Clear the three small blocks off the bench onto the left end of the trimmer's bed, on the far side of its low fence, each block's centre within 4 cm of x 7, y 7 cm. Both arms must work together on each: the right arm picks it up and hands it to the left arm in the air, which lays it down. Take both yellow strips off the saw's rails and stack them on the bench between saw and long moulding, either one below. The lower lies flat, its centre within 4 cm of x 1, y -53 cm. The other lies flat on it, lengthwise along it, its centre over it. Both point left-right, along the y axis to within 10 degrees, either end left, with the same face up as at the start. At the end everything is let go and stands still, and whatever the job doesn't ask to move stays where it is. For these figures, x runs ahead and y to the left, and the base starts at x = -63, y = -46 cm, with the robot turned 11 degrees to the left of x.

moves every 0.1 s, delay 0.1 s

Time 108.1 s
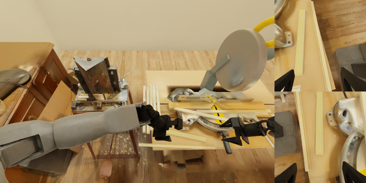C554 R606671304437576513520500598068e671567213 L541667302563577486478500402069e406611270 E500556

done
